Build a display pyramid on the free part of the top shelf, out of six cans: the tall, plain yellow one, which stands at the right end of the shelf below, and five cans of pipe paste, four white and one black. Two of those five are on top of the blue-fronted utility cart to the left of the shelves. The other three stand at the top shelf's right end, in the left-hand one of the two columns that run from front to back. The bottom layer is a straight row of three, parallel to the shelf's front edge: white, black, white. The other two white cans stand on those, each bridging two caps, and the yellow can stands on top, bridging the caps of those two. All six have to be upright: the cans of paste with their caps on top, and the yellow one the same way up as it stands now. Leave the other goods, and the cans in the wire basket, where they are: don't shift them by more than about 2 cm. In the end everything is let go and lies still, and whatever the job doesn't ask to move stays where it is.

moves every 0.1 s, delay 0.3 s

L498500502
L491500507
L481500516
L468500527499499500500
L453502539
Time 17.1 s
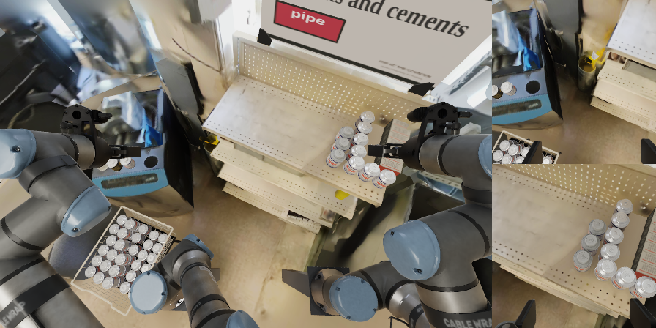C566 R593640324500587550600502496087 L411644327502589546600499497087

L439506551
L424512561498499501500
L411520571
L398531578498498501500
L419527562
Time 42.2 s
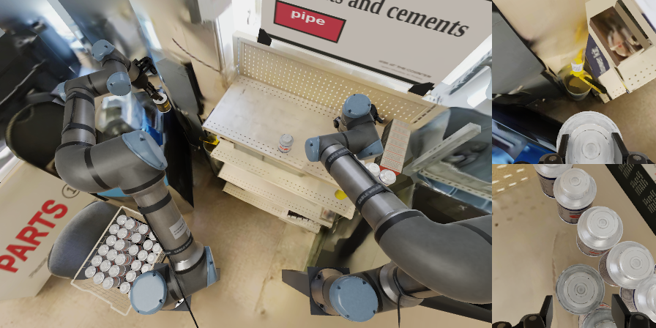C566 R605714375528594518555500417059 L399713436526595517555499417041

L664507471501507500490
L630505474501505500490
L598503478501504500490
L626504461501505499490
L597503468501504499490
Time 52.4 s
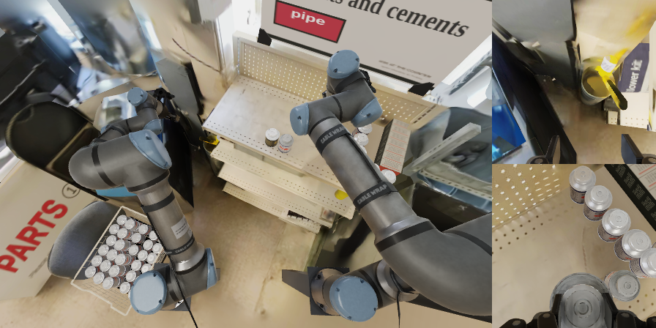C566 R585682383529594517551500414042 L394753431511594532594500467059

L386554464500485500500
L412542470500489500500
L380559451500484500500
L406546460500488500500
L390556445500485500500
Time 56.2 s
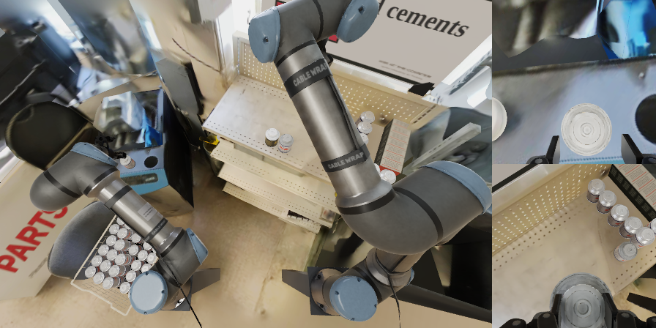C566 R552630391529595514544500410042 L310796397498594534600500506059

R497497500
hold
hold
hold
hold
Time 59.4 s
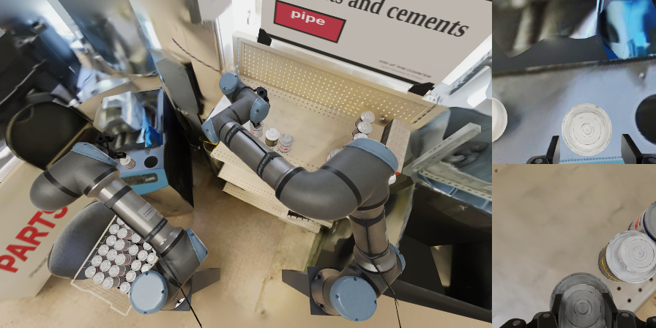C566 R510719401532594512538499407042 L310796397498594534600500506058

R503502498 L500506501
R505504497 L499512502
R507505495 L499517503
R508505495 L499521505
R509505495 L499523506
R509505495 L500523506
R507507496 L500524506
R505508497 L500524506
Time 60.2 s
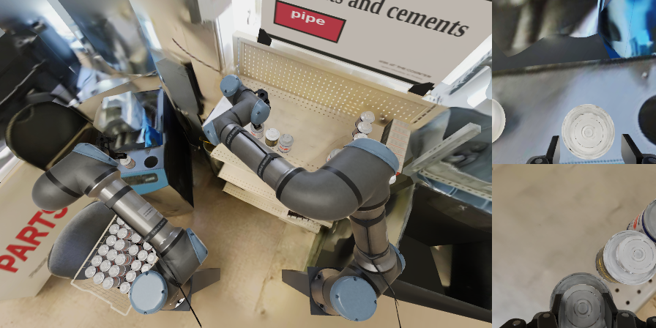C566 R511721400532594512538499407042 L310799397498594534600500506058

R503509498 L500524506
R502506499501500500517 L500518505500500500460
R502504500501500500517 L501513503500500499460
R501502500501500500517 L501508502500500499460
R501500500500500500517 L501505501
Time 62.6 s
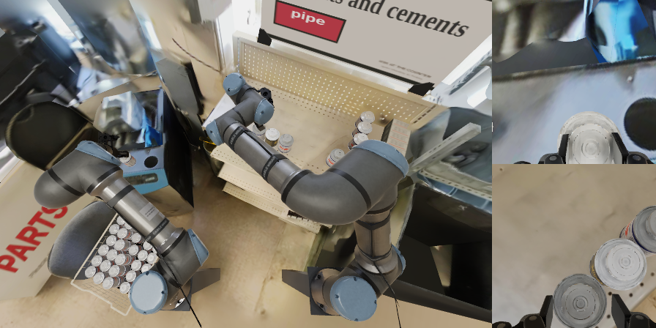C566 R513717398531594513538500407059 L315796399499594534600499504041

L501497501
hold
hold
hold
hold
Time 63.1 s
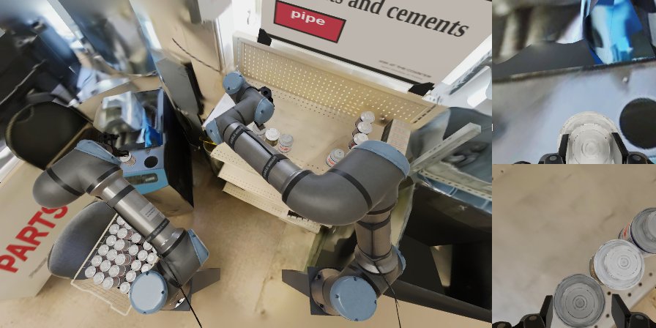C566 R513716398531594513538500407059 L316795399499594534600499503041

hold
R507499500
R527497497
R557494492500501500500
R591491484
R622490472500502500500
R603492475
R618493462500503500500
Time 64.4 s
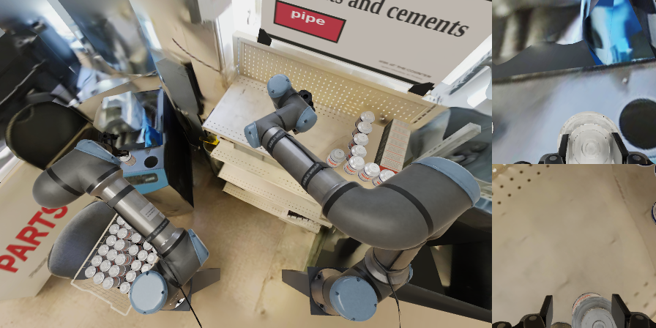C566 R553712389532594512535500406059 L316794400499594534600499503041

R586505442500502500500
R574507444
R561507452
R543505465
R526504478
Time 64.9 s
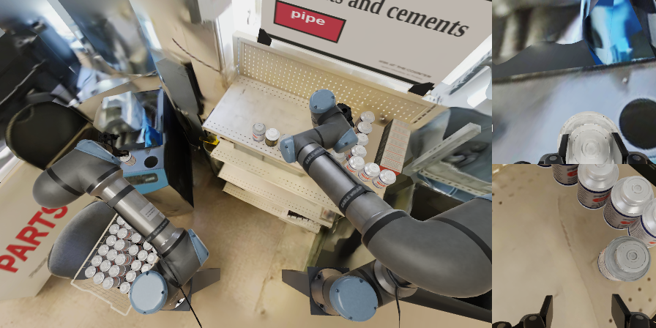C566 R584713372532594512533500406059 L316794400499594534600499503041

R514503488
R506502494
R503501497
R501501498
hold
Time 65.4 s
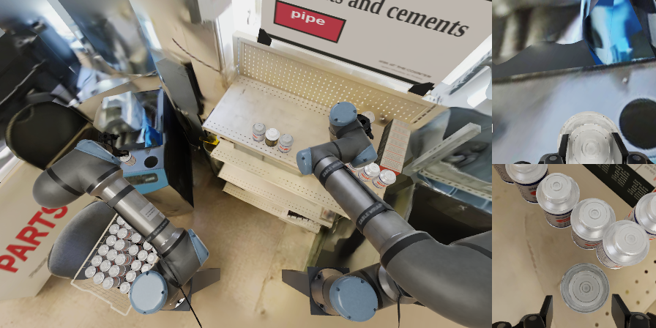C566 R596714362532594511532500405059 L316794400499594534600500503041

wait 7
L516485500500503500490
L532470499500505500490
L548456499500507501490
L559446500500509500490
L565441499500509500490
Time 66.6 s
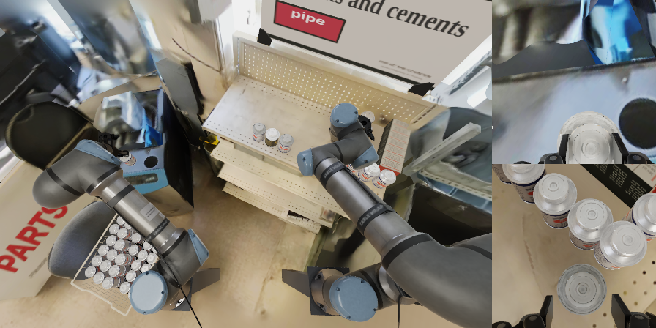C566 R596714362532594511532501405059 L317794399500594534600499503041

L568439499500509500490
L553453499500507500490
L553453499500507500490
L554452499500508500490
L559447499500508500490
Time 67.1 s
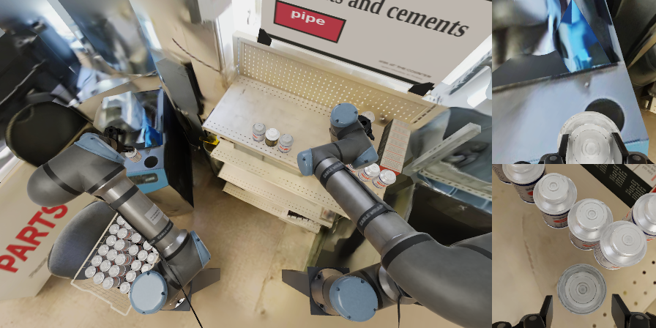C566 R596714362532594511532500405059 L333779399502594534600500495041

L564442499500509500490
L567440498500509500490
L569439498500510500490
L553453498500508500490
L553453498500508500490
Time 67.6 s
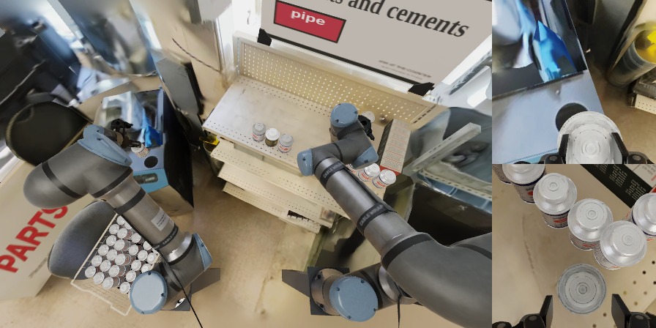C566 R596714362532594511532500405059 L352762399505594533599500486041

L554452498500508500490
L559447498500508500490
L564442498500509500490
L567440498500509500490
L569439498500509500490
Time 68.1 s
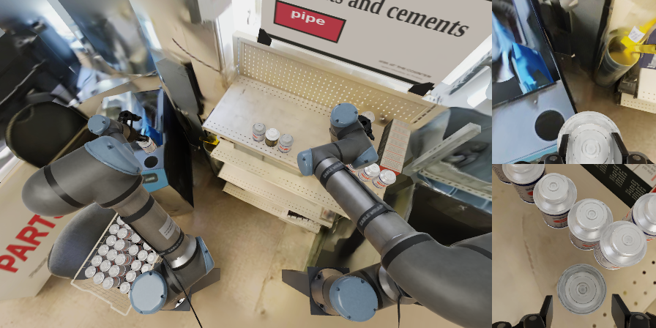C566 R596714362532594511532500405059 L369746398508594533597500477041

L553453498500507500490
L553453498500507500490
L554452498500507500490
L559447498500508500490
L564443498500509500490
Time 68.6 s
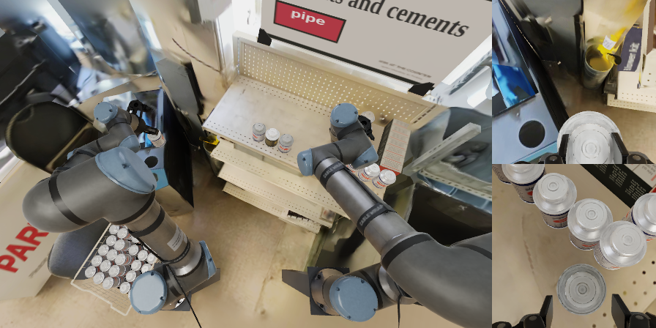C566 R596714362532594511532500405059 L386731398510594532595500470041

L566439499500509500490
L568438498500509500490
L552452499500507500490
L536466499500505500490
L521480499
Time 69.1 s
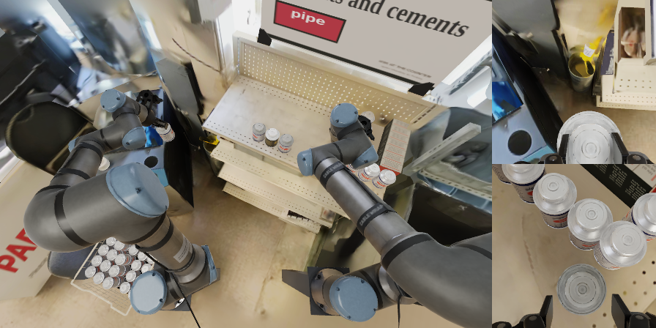C566 R596714362532594511532500405059 L403716398513594531592500462041

L511489500
L505494500
L503497500
L501498500
hold
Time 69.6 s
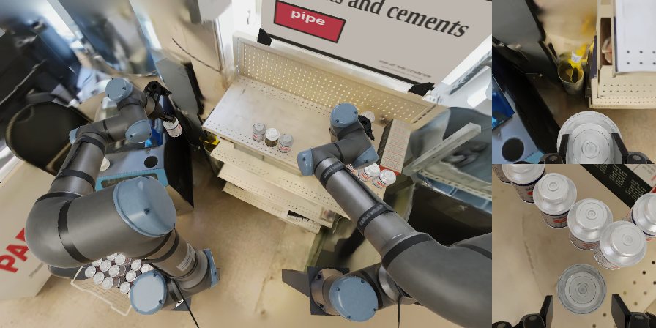C566 R596714362532594511532500405059 L414706397515594530590500457041

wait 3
L510500504
L539497512500502501490
L584493521500505501490
L635489526499509501490
L620491521499508500490
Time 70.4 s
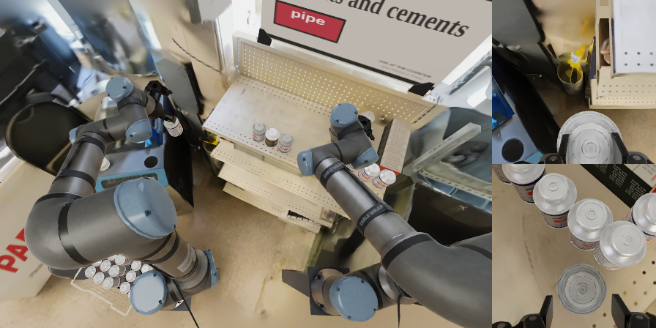C566 R596714362532594511532500405059 L415705397515594530590500457041

L656488516499510500490
L619492509499507500490
L653489500500509500490
L618493497500506500490
L648490486500508500490
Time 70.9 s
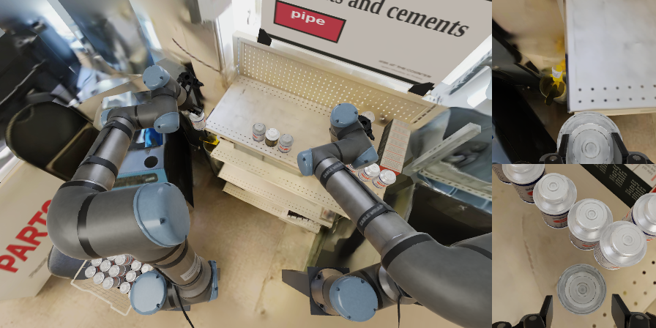C566 R596714362532594511532500405059 L448702404516594529587500450041

L613493487500506500490
L633491476500507499490
L600494480500506499490
L606494473500506499490
L589495475500505499490
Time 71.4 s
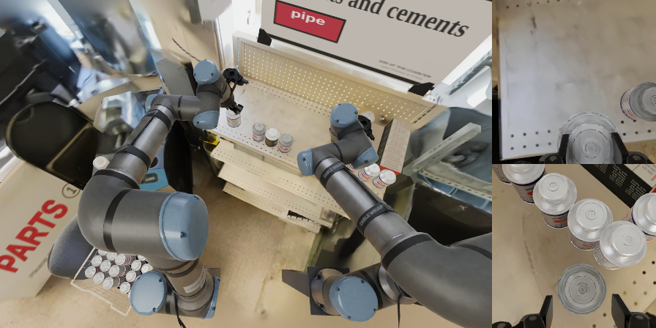C566 R596714362532594511532500405059 L488698403518594528583500444041

L565497480500504500490
L542499486
L523501492
L511502496
L505502498
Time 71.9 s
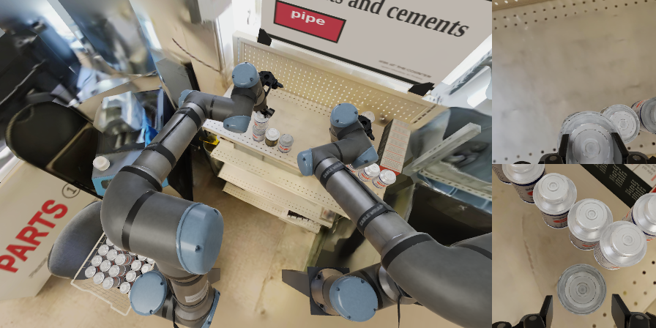C566 R596714362532594511532500405059 L516696396521594527580500439041

L502502499
hold
hold
L498501501
L498500501
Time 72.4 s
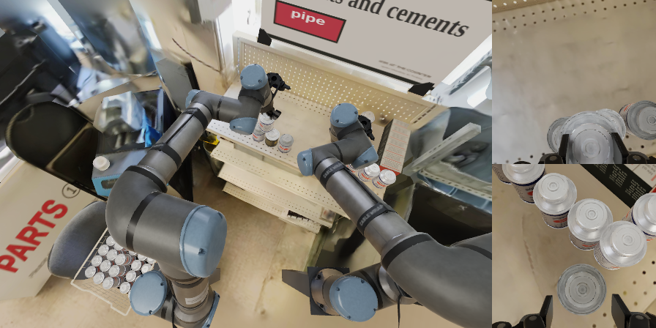C566 R596714362532594511532500405059 L521696394521594527579500438041

hold
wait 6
R501501500502496495500 L501502499
R502501500504491491500 L501505499
R503502499506487487500 L501508499
R503502499507483484500 L501509499
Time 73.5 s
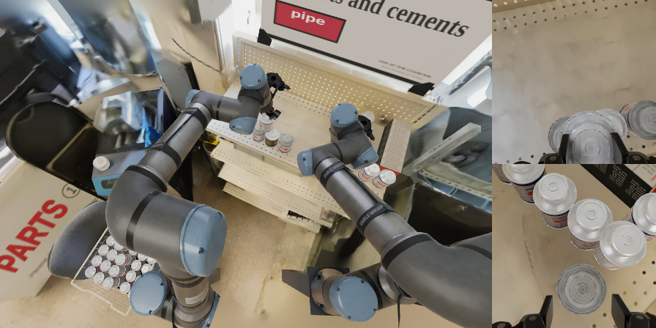C566 R597714362532594511532500405059 L520696395521594527579500439041

R504503499508482483500 L501511499
R504504499508481483500 L502512499
R504509500507485487500 L502510499
R505514501505489491500 L502508499
R505519502503494494500 L501507499
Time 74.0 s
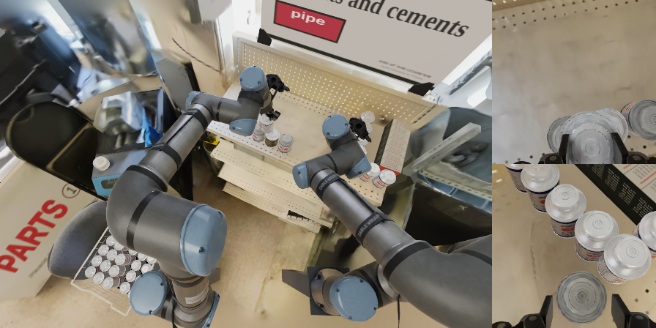C566 R597715362542588522545501411059 L520698395521594527579500439041

R505522502502496496500 L501506499
R505524503501498498500 L501505500
R505525503 L501505500
R505522502 L501504500
R505517501500499499460 L501504500500500500518
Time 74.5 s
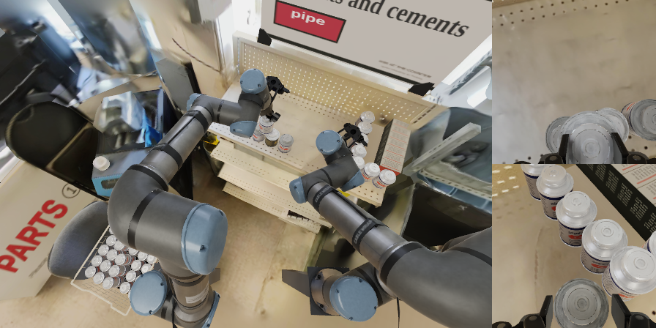C566 R599719362547583531554500416059 L521700394521594527579500438041

R503511501500500499460 L501503500500500500518
R502507500500500499460 L501502499500500500518
R501504500 L501502499500500500518
R501502500500500500460 L501502499500500500515
R500502499499500500460
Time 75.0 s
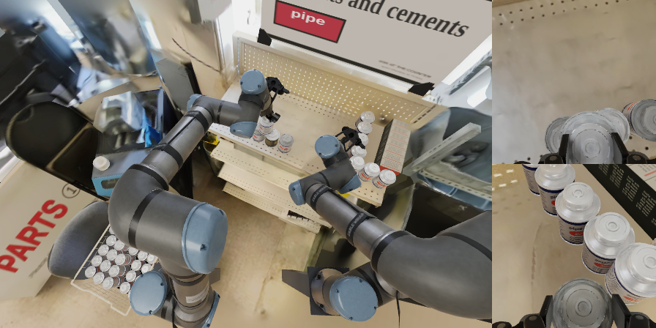C566 R600724363548582532555500417054 L521701395521594527579500438042

R500502499499500500460
R500502499499500500460
R500502499
hold
R500502499
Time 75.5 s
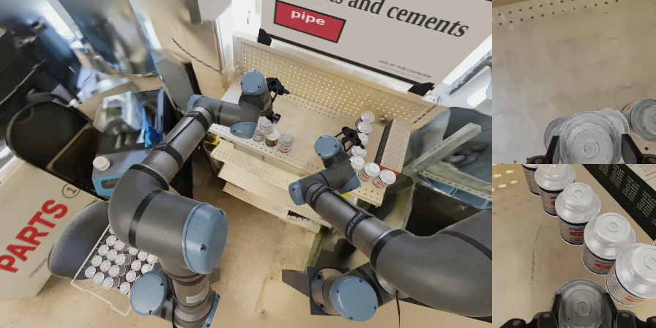C566 R600724363548582532555500417042 L521701394521594527579500438059

R500502499
R500483499499499501490 L497478498
R500464499498497501490 L495457495
R500446499496492502490 L487441485
R499431501495488503490 L479430475
R499425500493484504490 L472428466
R499422500492481505490 L468428460
R499421500492480505490 L466430456
R499420500492479505490 L465431455
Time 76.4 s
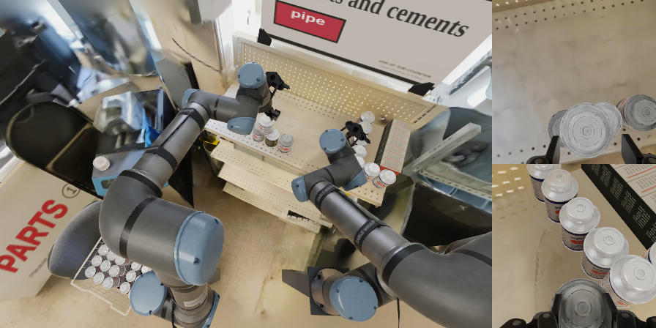C566 R600714363545583532559498420042 L519690391521594526579500439059

R499438500494484504490 L473447465
R500457499496489503490 L481464476
R500474499498493502490 L489479486
R500486499499496501490 L494489493
R500492500 L497494496
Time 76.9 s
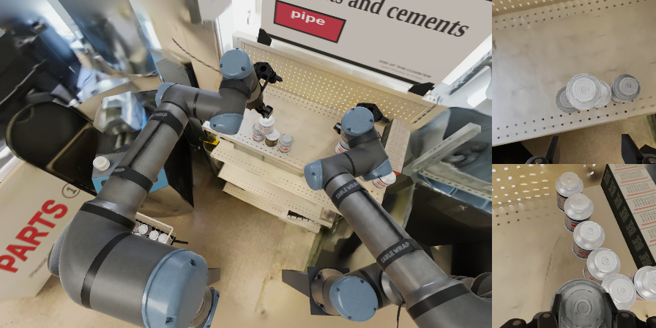C566 R600693363535588532574495433042 L509670379521594527579500439059

R500495500 L498496498
R500497500 L499497499
hold
hold
hold
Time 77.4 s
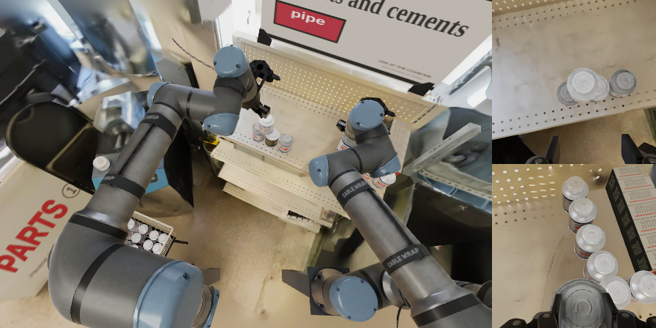C566 R600688363532589533577495437042 L507667377521594527579500438059

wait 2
L503504502
L511513503503500500500
L523526505506501499500
L536541504508502499500
L547553502511503498500
L555560497513503497500
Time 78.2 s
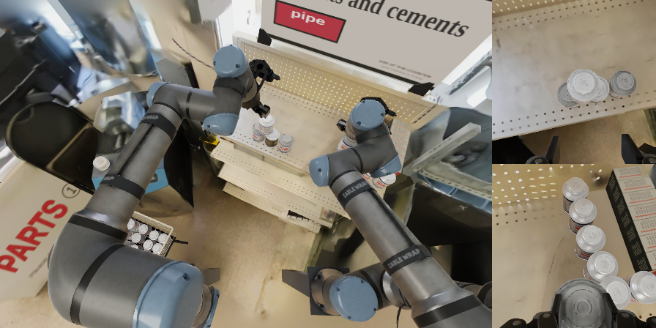C566 R600687363532589533577495437042 L508667377521594528579501438059

L557562492513504497500
L555559487513503496500
L548552484511503497500
L537540485509502497500
L524527488506502498500
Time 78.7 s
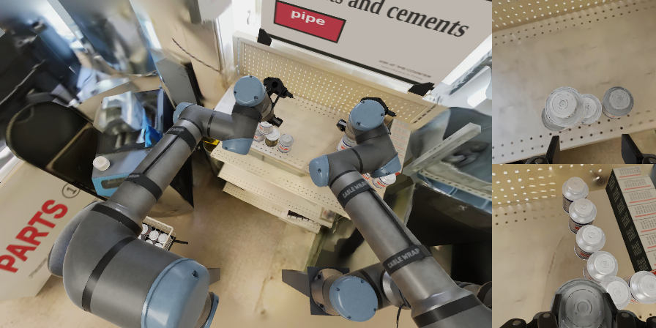C566 R600688363532589533577495437042 L521681377524590538577506437059

L514517492503501499500
L507510495
L504506497
L502504498
L501503499
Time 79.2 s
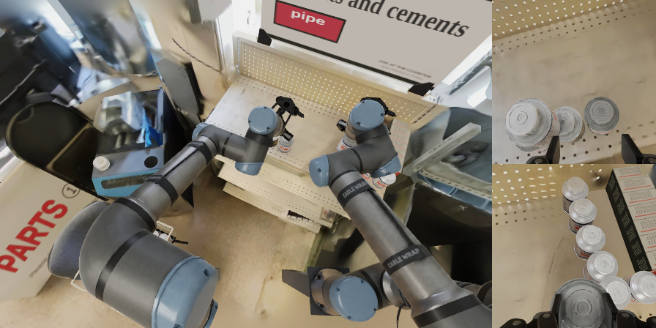C566 R600688363532589533577495437042 L532692374527585545576510435059

L501502499
hold
hold
hold
L502501500
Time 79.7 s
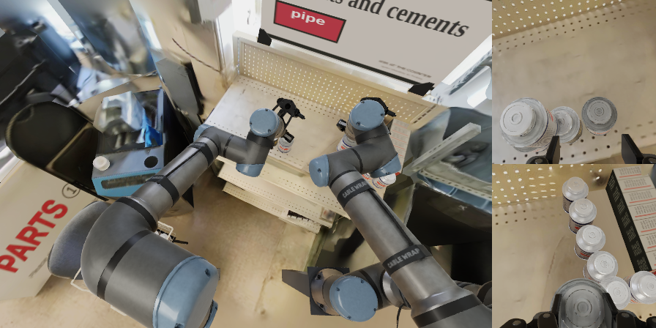C566 R600688363532589533577495437042 L532693373527585545576510435059

L509506500502500499500
L521512500504501499500
L536520499507502498500
L551529496509502497500
L565537490511503496500
L576544483512503494500
L585550473514504492500
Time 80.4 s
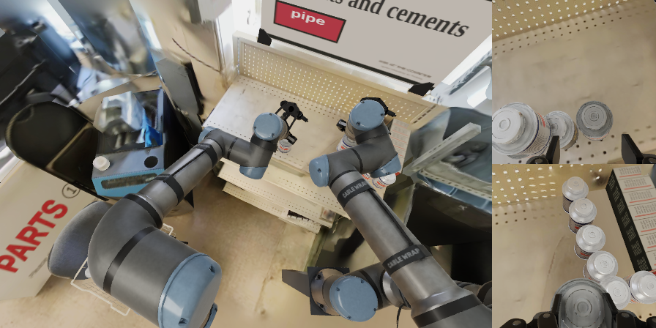C566 R600688363532589533577495437042 L537696373528584547575511435059

L591555463514504491500
L594559451515505489500
L593562438515505487500
L589563427515505485500
L566548440511504488500
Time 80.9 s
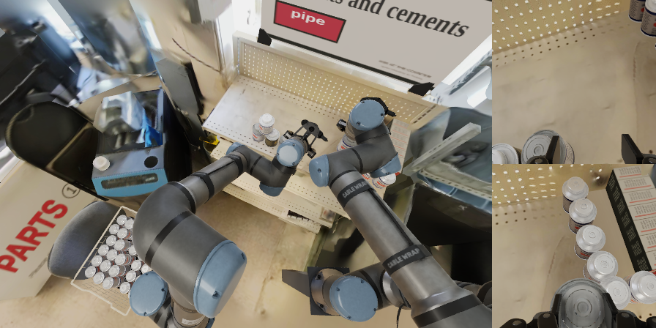C566 R600688363532589533577495437042 L560710368535575556574515434059

L560547433510504487500
L553546427510504487500
L550548417509504485500
L544548411509504484500
L536546410508504484500
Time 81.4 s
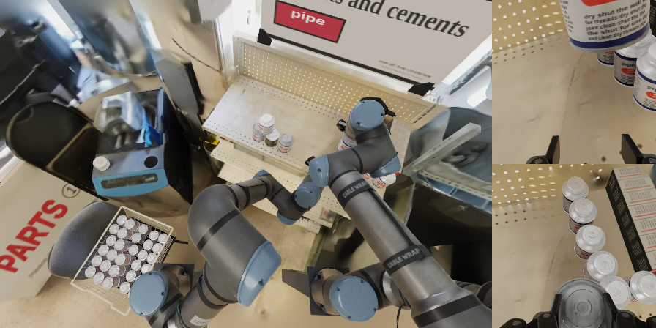C566 R600688363532589533577495437042 L584726349547561564573514433059

L527542415507504485500
L519536424505503486500
L512528437504503489500
L507520454503502491500
L504513470502502494500
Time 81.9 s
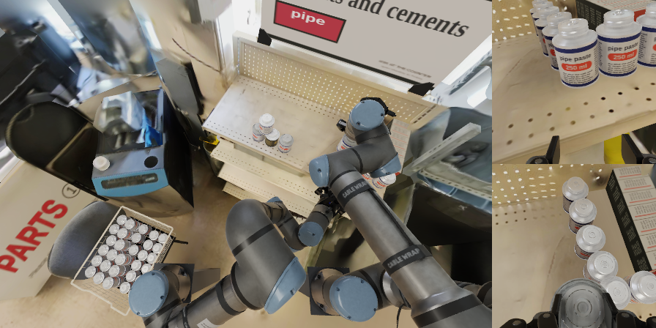C566 R600688363532589533577495437042 L597740324558547566572509431059

L502507483501501497500
L501503491
L500501496
hold
hold
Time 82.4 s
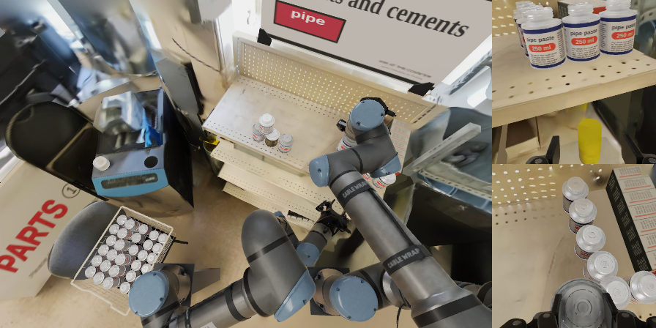C566 R600688363532589533577495437042 L600746310563540566571505429059

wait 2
L504504503
L512514509500500499500
L523530518500500498500
L535549528501501497500
L542569538501501496500
L546585543501501495500
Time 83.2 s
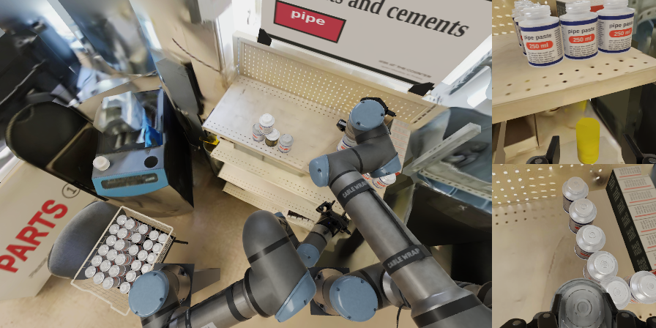C566 R600688363532589533577495437042 L601748310564540566571505429059

L544597545502502495500
L538604544502502494500
L529604539502502494500
L520597533502501495500
L512583526502501496500
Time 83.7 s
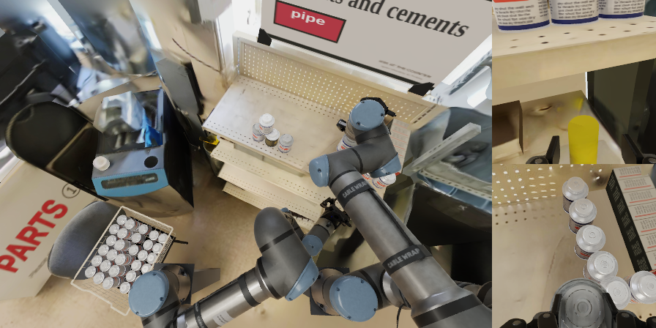C566 R600688363532589533577495437042 L613769321566537566570502429059

L507563519502501497500
L503541512
L501524507
L500512504
L500505503
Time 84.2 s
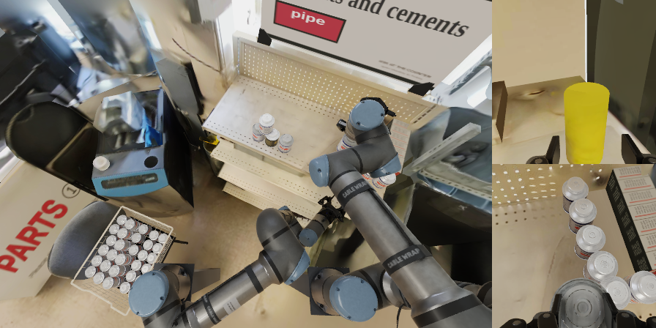C566 R600688363532589533577495437042 L619796330569532565569500428059

L500502502
L500501502
hold
hold
hold
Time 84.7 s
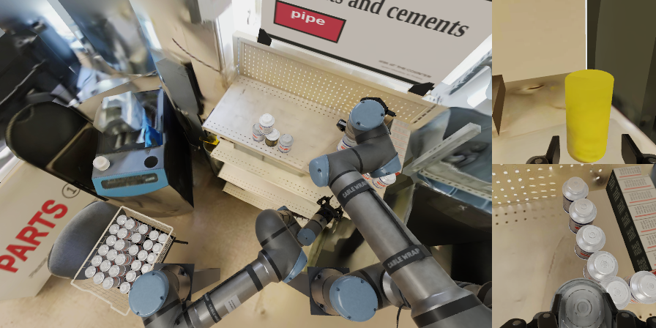C566 R600688363532589533577495437042 L619800331569531565569500427059

hold
R498501501
R494502503499497501490
R488505506498492502490
R479508511496486503490
R470511515495479504490
R461513519494473505490 L501498500
R453515522494467506490 L501498500
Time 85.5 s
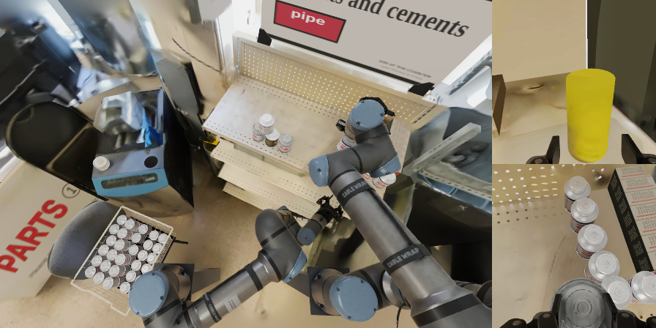C566 R599688363531589533579495439042 L619801331569531565569501427059

R446516525495462507490
R440516527496458507490
R435515528498454507490
R432513528500451507490
R429511527503449507490
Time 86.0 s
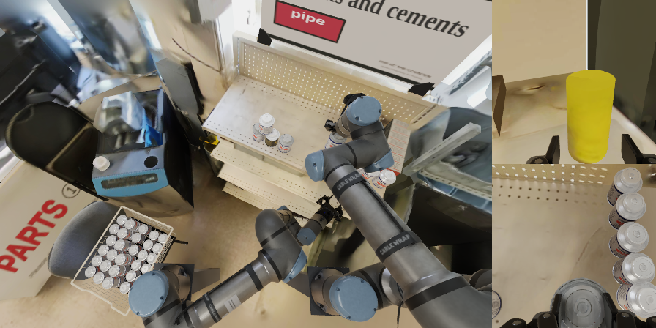C566 R587692369517592534593497464042 L619800331569531565569501427059

R429509526505448507490
R429506524507448507490
R431504522509449506490
R434502519511451506490
R439500517513454506490
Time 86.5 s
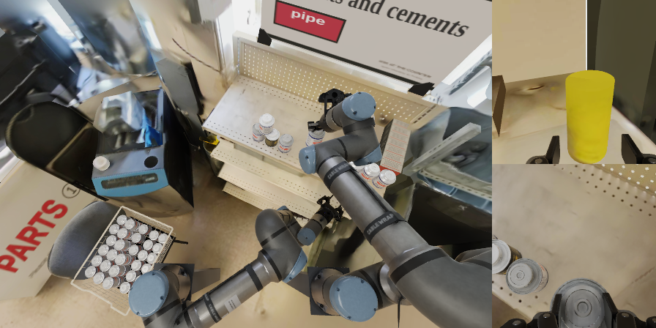C566 R567696377491593537599504513042 L619800331569531565569500427059

R444499514513458505490
R451498511513463505490
R458498509512469504490
R466498507510475503490
R475498505508482502490
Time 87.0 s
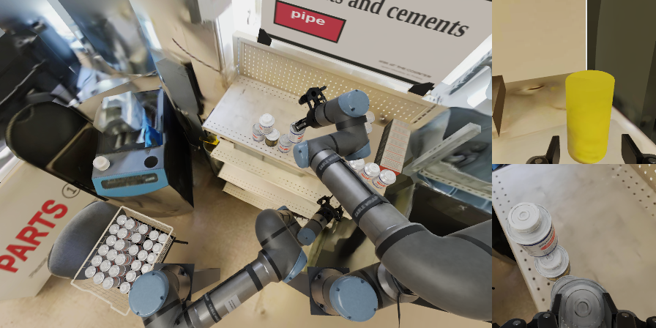C566 R548696383467587536580505560042 L619800331569531565569500427059

R484499503505488502490
R490499501503493501490
R495500501501496501490
R497500500
hold
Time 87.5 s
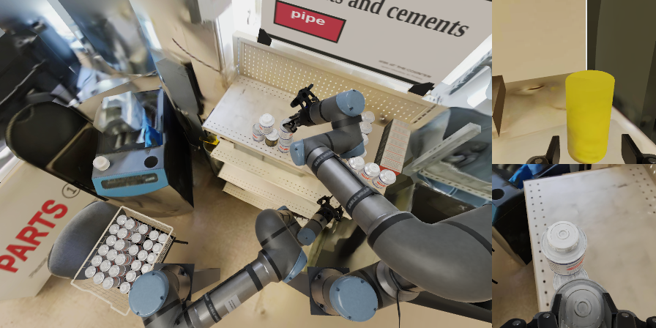C566 R539696385456583535563500577042 L619800331569531565569500427059

hold
hold
hold
hold
R499501501 L505501504500500500529
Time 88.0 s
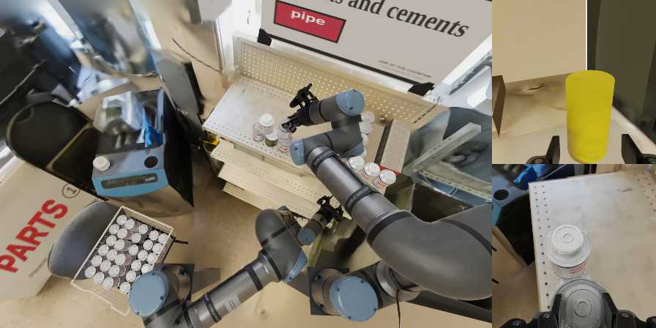C566 R538696385455582535561500579042 L619800331569531565569500427059

R498502502 L509502507500500500529
R496503502 L514504511499500500529
R495504503 L516505513499500500529
R494504503 L518505515499500500515
R495503503 L515505512
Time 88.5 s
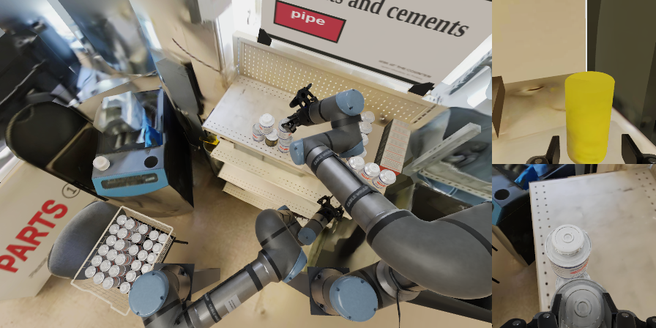C566 R538696385454582534561501579042 L620800332569531565569500427066

R495504503 L515505513
R495504503 L515506513
R495504503 L516506514
R495505503 L517507515
R495505503 L517507516
